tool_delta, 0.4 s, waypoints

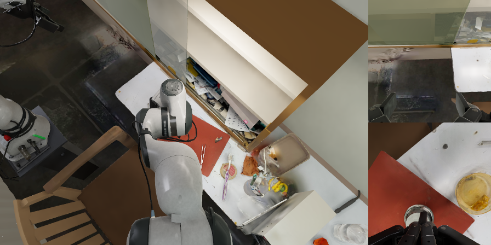R -35 1069 370, 0 100 0, -10 0 100, 0. L -441 726 623, 34 89 31, 66 0 -75, 89. Camera 1116, 0 94 33, 100 0 0

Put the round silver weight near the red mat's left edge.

R491494500500500500544
